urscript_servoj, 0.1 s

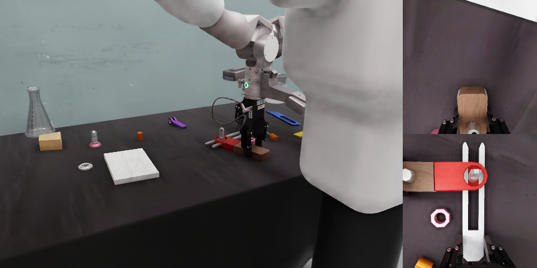R joints 91 23 -126 -57 43 -3 59, 507 -126 24, -9 31 -95, 96 29 0, 34. L joints -91 0 120 -77 -10 3 -61, 374 -63 15, 1 0 -100, -32 95 0, 42. Camera -321 454 366, 83 -44 -34, -46 -89 0
servoj([1.5892, 0.4101, -2.2048, -0.9947, 0.7482, -0.0581, 1.0373]) # right
rq_move(136) # right
servoj([-1.5860, -0.0075, 2.0943, -1.3467, -0.1716, 0.0496, -1.0685]) # left
rq_move(107) # left

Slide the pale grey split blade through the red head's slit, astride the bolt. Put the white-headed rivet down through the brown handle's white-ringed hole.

servoj([1.5922, 0.4052, -2.2007, -1.0129, 0.7506, -0.0467, 1.0277]) # right
rq_move(255) # right
rq_move(255) # left
